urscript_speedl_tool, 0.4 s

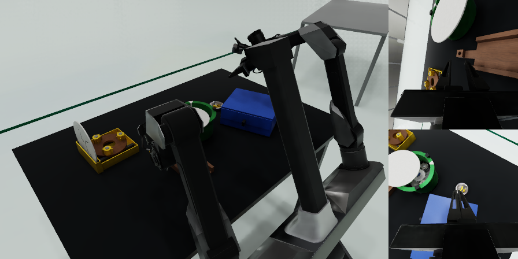R 156 500 1087, -76 62 17, 22 1 97, 0. L -79 588 725, 7 50 86, 57 69 -45, 28. Camera 694, 0 59 81, 100 0 0

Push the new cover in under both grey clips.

speedl(in_tool([0.007, -0.019, 0.009, -0.01, 0.00, -0.02]), a=5) # right
rq_move(255) # right
speedl(in_tool([0.013, 0.050, -0.060, -0.20, -0.45, -0.54]), a=5) # left
rq_move(165) # left
